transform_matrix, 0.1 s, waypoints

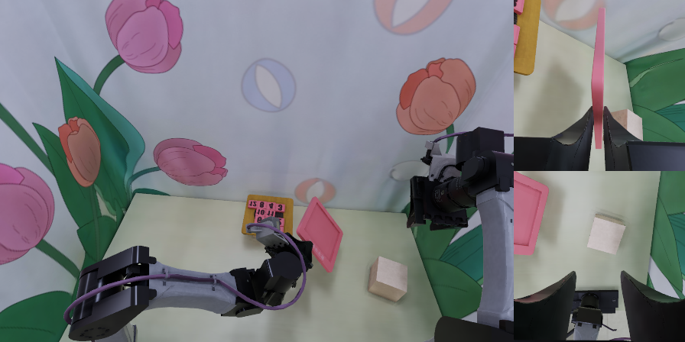R 272 -360 304, 44 0 -90, -4 -100 -1, 49. L 265 -116 182, 91 -37 -17, -13 -66 74, 10. Camera -103 -6 815, 70 5 -71, 8 -100 1
right matrix: 0.899 -0.036 0.436 0.272 -0.039 -0.999 -0.003 -0.360 0.436 -0.014 -0.900 0.304; gripper: 0.049
left matrix: 0.387 -0.129 0.913 0.265 0.651 -0.663 -0.369 -0.116 0.653 0.737 -0.173 0.182; gripper: 0.010

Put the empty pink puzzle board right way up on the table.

right matrix: 0.901 -0.036 0.432 0.273 -0.036 -0.999 -0.008 -0.360 0.432 -0.009 -0.902 0.305; gripper: 0.050
left matrix: 0.497 0.065 0.865 0.266 0.781 -0.467 -0.414 -0.130 0.377 0.882 -0.283 0.136; gripper: 0.000
